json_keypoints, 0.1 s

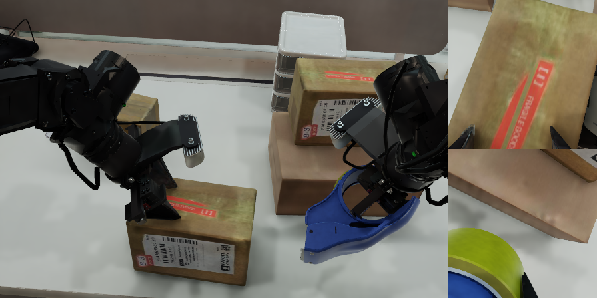R 320 -207 160, 50 -4 -87, 55 -76 36, 21. L 302 88 123, 11 -55 -83, -98 -21 1, 56. Camera -117 10 623, 73 1 -69, 5 -100 3
{"right": {"points": [259.6, -201.8, 264.3, 308.2, -191.5, 153.2, 330.8, -222.6, 167.8]}, "left": {"points": [288.5, 154.5, 222.4, 265.1, 80.3, 123.4, 339.4, 96.5, 122.9]}}

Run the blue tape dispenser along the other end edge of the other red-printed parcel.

{"right": {"points": [273.1, -210.5, 256.9, 321.8, -204.2, 147.0, 332.4, -220.2, 152.6]}, "left": {"points": [282.9, 156.5, 207.7, 253.2, 88.5, 105.7, 328.2, 106.5, 101.1]}}
